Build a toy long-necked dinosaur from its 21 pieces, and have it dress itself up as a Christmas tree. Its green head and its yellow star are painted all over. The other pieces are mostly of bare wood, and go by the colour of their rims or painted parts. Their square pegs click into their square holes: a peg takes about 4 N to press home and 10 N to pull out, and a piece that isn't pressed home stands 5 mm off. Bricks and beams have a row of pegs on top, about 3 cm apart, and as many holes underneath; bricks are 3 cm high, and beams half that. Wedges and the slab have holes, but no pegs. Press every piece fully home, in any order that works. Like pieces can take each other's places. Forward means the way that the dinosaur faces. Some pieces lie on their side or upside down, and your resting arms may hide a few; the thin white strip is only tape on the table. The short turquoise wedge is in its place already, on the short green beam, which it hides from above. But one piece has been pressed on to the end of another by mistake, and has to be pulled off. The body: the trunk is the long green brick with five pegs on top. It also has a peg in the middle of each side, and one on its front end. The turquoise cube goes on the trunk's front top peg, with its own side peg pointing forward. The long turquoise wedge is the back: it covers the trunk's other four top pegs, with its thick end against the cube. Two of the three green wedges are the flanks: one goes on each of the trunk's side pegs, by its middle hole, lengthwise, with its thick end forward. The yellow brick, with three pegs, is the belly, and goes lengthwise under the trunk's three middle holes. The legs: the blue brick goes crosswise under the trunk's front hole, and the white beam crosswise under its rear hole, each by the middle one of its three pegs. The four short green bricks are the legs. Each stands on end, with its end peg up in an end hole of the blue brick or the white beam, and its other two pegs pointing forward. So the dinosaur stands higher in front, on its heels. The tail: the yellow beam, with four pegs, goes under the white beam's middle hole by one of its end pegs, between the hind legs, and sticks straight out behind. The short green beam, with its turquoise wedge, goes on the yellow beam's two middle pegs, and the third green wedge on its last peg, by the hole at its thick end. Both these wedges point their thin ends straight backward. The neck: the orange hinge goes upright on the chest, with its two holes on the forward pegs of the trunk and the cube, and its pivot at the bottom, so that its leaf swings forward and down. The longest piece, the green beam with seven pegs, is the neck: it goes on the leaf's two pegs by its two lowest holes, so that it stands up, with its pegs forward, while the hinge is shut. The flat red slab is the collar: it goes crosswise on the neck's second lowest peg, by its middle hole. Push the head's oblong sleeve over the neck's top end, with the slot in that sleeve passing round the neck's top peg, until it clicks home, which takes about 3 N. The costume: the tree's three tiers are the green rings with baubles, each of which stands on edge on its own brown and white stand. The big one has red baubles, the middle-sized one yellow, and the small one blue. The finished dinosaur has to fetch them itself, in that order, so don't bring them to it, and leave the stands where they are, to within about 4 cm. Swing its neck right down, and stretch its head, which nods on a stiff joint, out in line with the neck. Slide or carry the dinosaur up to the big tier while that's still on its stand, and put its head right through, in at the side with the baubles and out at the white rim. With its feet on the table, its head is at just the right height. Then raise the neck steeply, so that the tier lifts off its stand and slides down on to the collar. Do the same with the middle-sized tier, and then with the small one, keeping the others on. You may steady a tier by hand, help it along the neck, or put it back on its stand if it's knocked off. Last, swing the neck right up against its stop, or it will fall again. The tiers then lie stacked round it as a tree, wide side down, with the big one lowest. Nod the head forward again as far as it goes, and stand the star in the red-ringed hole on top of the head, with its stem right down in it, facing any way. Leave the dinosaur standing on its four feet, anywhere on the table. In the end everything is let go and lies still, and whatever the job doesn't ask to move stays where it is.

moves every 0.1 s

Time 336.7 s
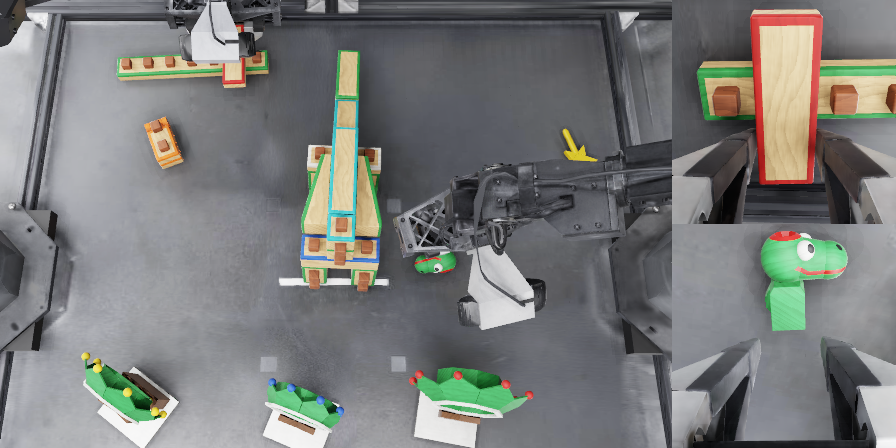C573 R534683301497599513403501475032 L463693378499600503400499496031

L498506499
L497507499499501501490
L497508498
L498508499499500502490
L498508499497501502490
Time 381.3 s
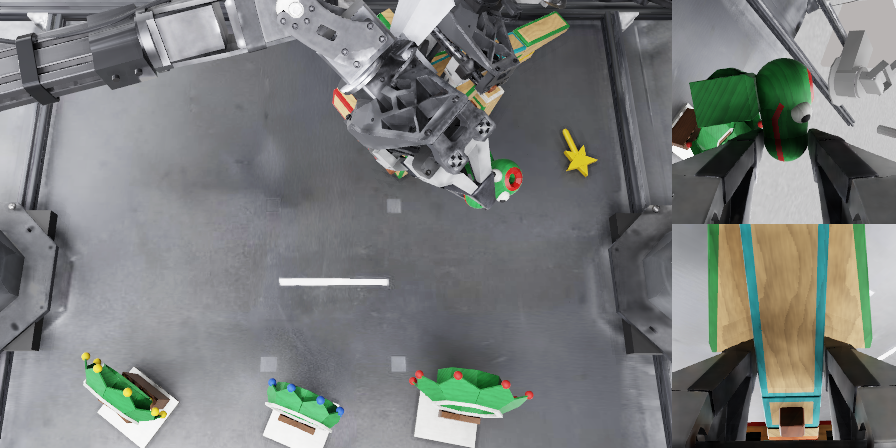C573 R528668345473594481557500418031 L529616292569555453533418453024

L486434496486500488490
L487452502487501491490
L486464509488501492490
L483477527486501493490
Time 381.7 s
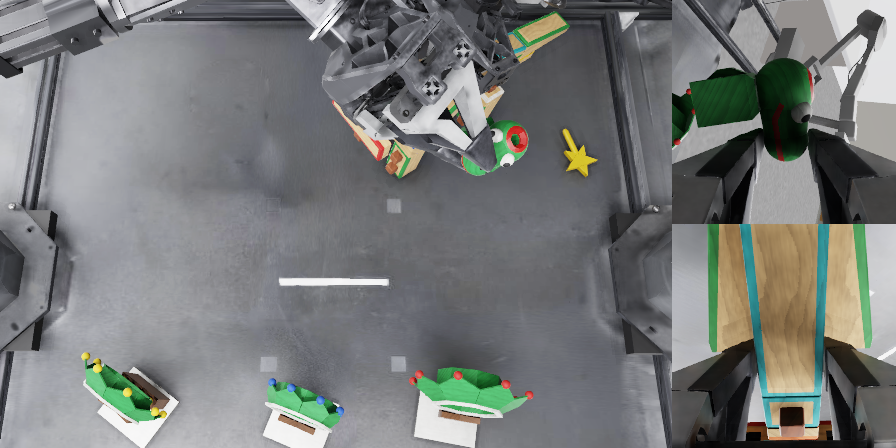C573 R528668345473594481557500418031 L525602294573540445525409467024

L479486540483501493490
L475491555480499490490
L471488563478498487490
L471487557481497486490
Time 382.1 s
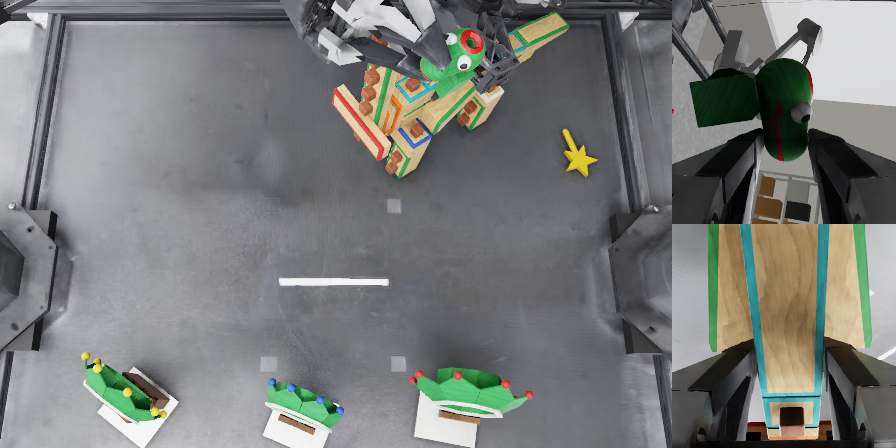C573 R528668345473594481557500418031 L518600315577519440515402488024

L473488549484497486490
L480499532489498490490
L484509520492499493490
L489518511495500496490
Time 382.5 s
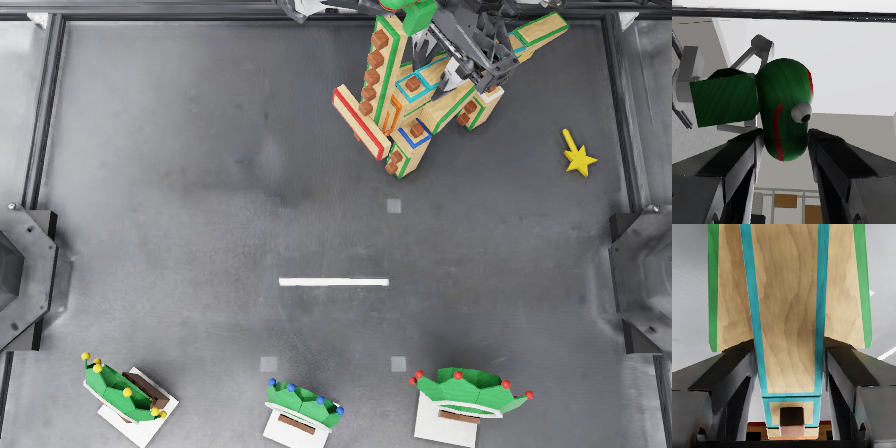C573 R528668345473594481557500418031 L511600327581504441504400499024

L492521506497500498490
L496515503
L498508501
L500503500
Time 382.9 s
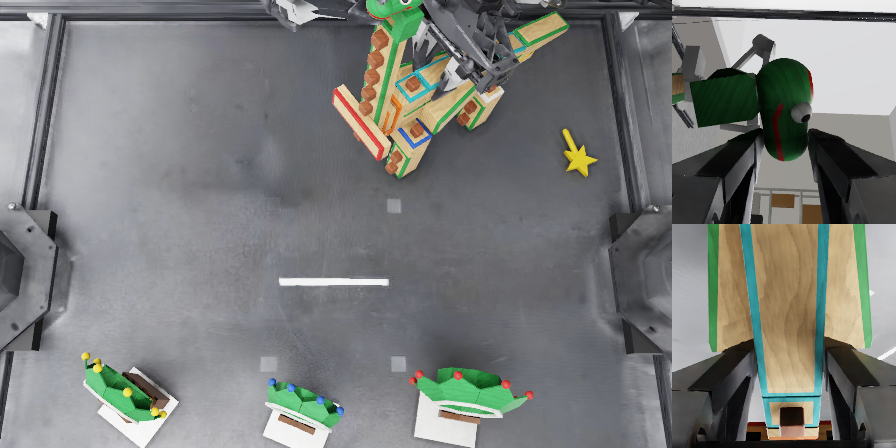C573 R528668345473594481557500418031 L509604329581503441504400500024

hold
hold
hold
L500502500
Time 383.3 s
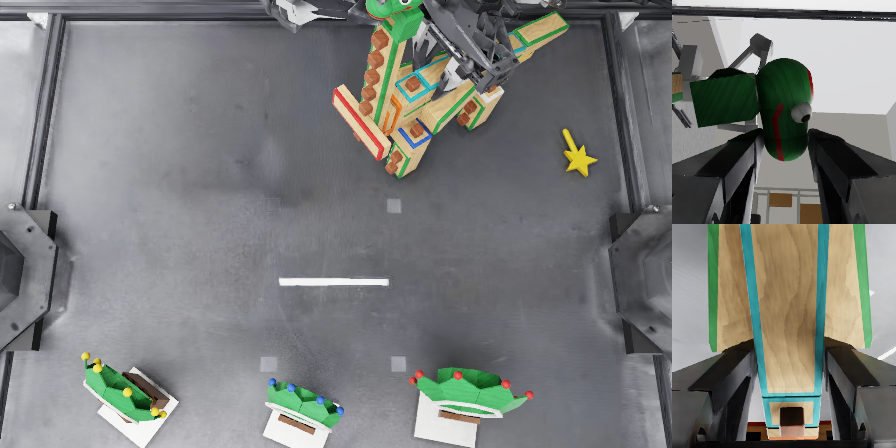C573 R528668345473594481557500418031 L509604328581502441503400501024

hold
L500502500
hold
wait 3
L499501503501500497490
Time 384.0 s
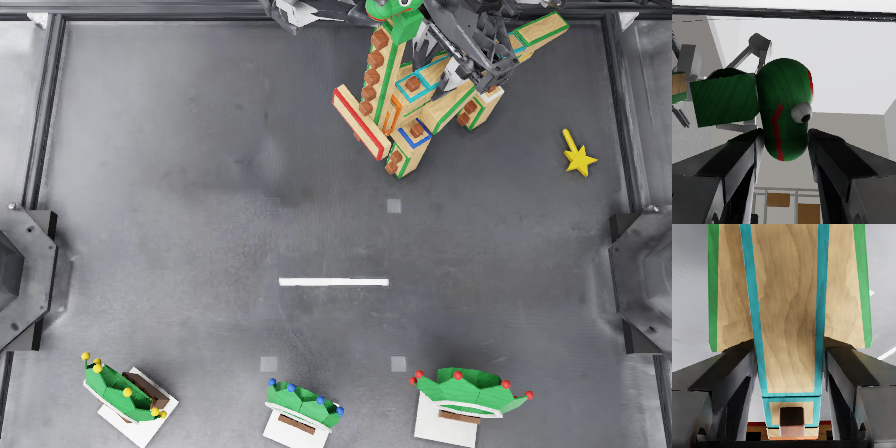C573 R528668345473594481557500418031 L509605329581501441502400501024

L498501506502500494490
L497502509502500493490
L497502507501500495490
L498504504500500496490
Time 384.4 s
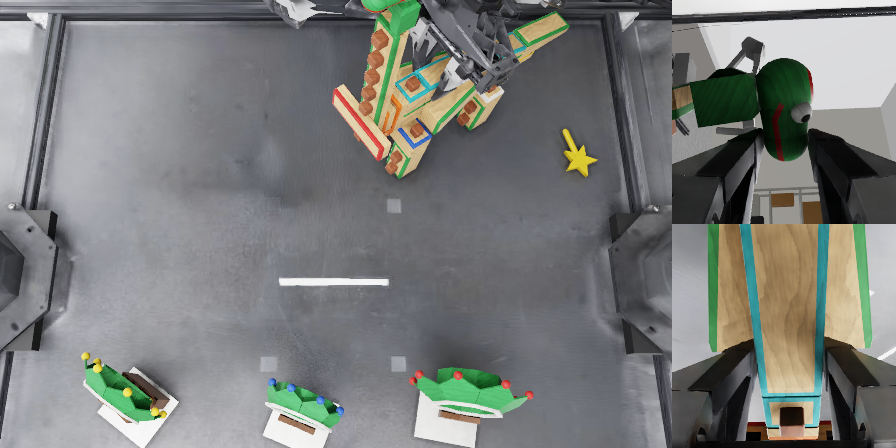C573 R528668345473594481557500418031 L508606331581496441495400499024

L499506502
L499506501500500498490
L499503501
hold
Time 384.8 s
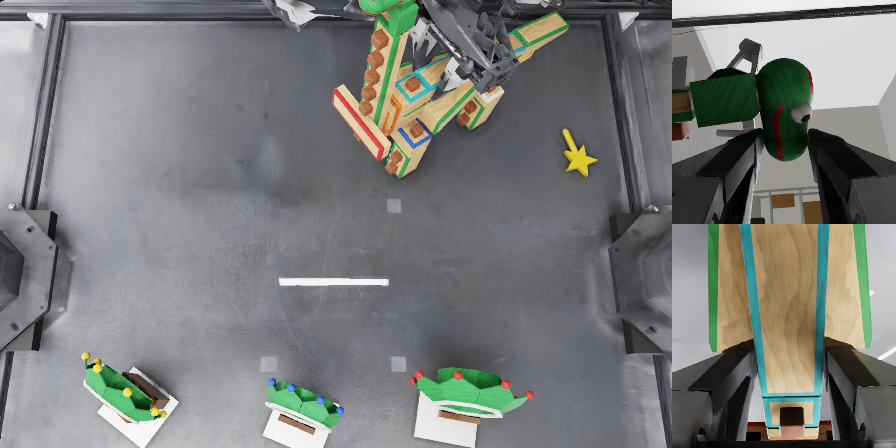C573 R528668345473594481557500418031 L508607332581495441493400499024

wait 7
L500501500
L500502500
L500502500
L500503500
L500503500
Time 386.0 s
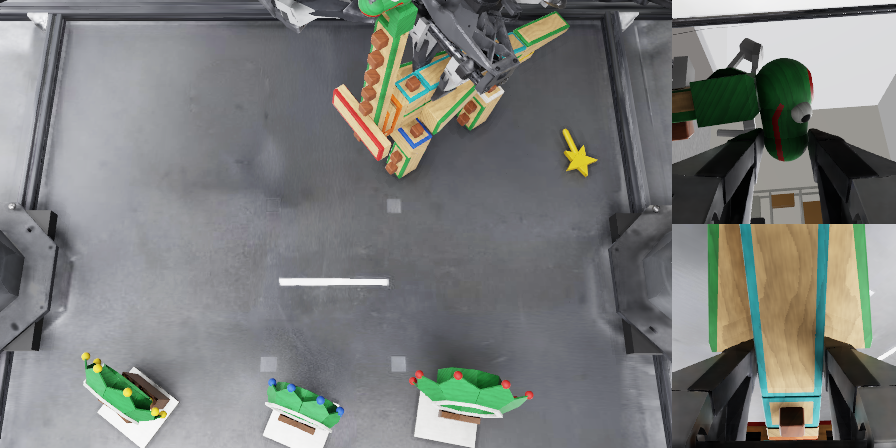C573 R528668345473594481557500418031 L508608332581495441493400499024

L500504500
L500503500
L500504500
L501505500
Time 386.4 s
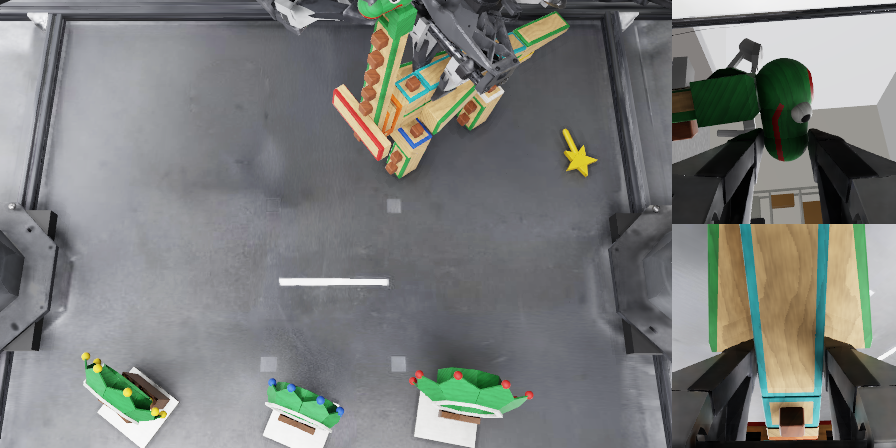C573 R528668345473594481557500418031 L508608332581494441492400499024

L501505500
L500504499
L500504499
L500504499
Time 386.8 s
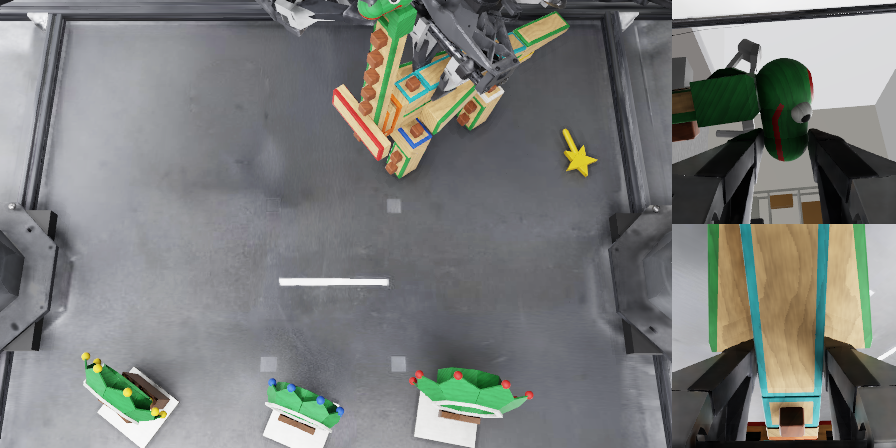C573 R528668345473594481557500418031 L508609331581494441492400499024

L501504500
L501503500
L500502499
L500502499
L501502500
L501502500
L501495500
L501487500
L500488502
L499489502502500498490
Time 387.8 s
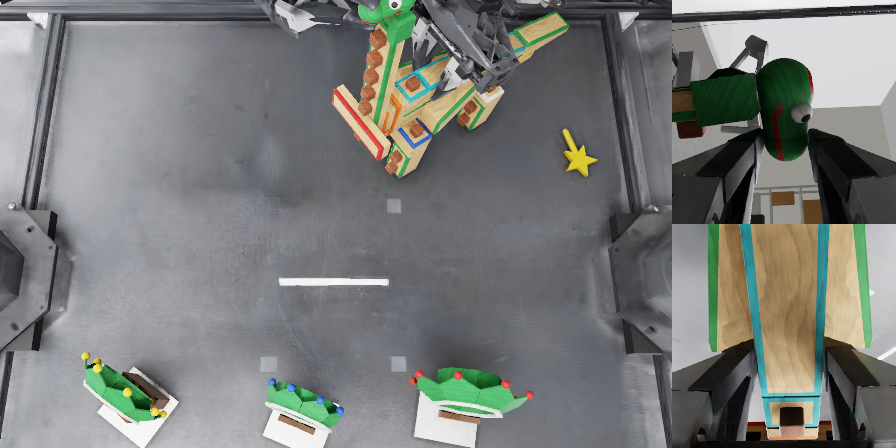C573 R528668345472594481557500418031 L508610331580497441495400499024

L499489502502500497490
L499489503502499497490
L499489503501499497490
L499489502
L499489503
L499489503
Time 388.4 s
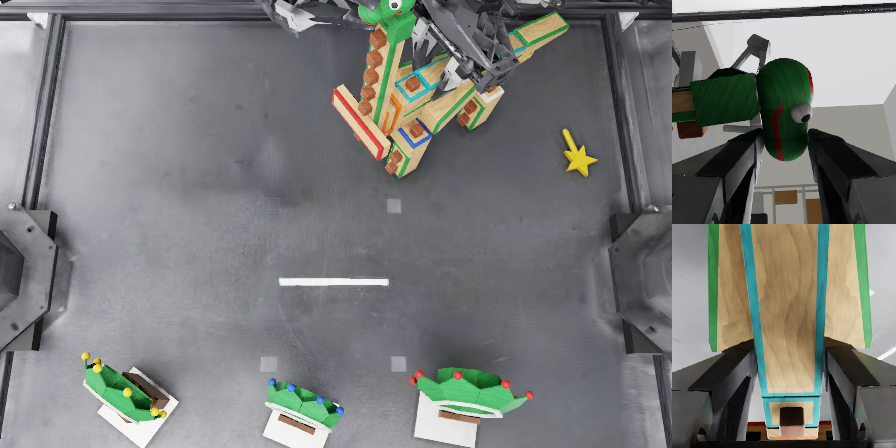C573 R528668345472594481557500418031 L508610331580497440495400498024

L499490502
L498490503
L499493502
L499495502
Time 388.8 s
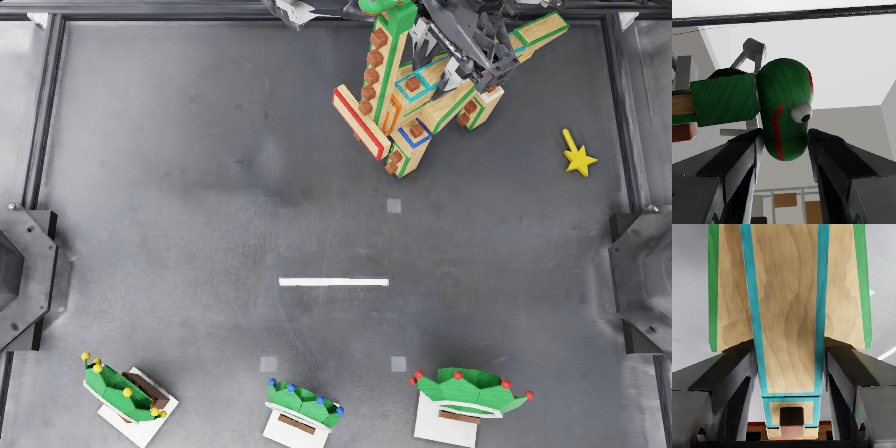C573 R528668345472594481557500418031 L508608332581496441493400498024

L499497499
L500498497
L500498497
L500498497
L500498497
L500499497
hold
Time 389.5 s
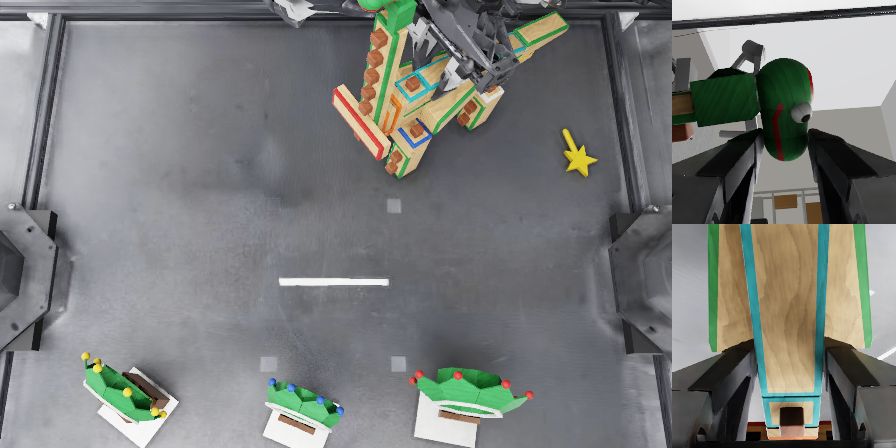C573 R528668345472594481557500418031 L508607333581495442493400498024

hold
L500500498
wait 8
L501500498
L502498496
L501500496
L501501498
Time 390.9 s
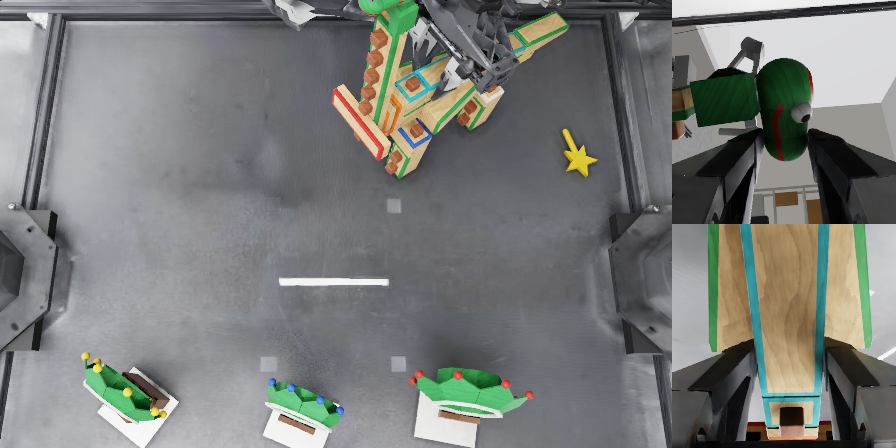C573 R528668345472594481557500418031 L508607331580495441493400498024

L500504500
L500504501
L500504501
L500503501
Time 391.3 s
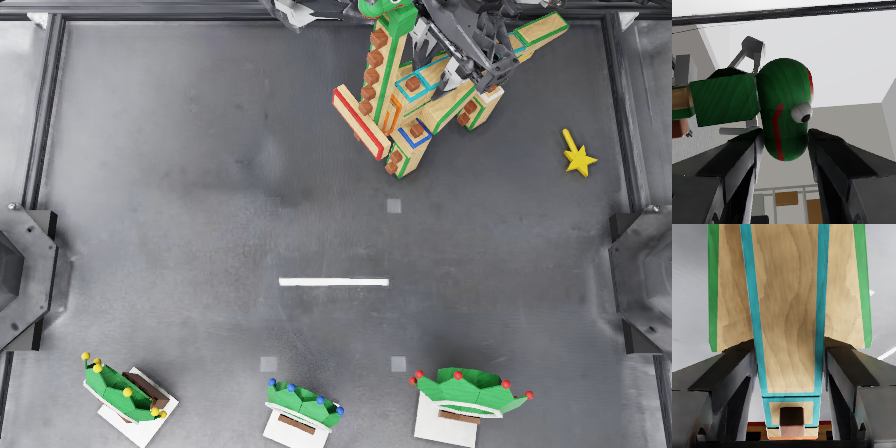C573 R528668345472594481557500418031 L508607331580495441493400498024

L500503501
L500502502
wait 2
L501501501
hold
L500501501
L500502501
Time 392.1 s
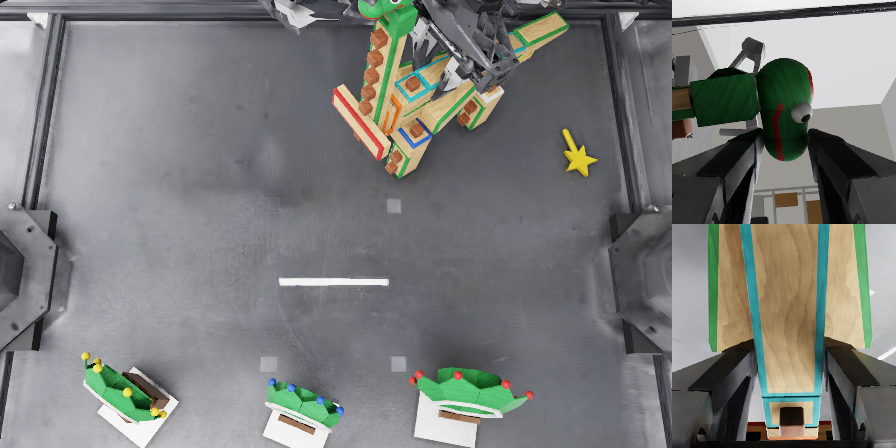C573 R528668345472594481557500418031 L508608331581495441493400498024

L501504502
L500504501
L500505501
L501506501
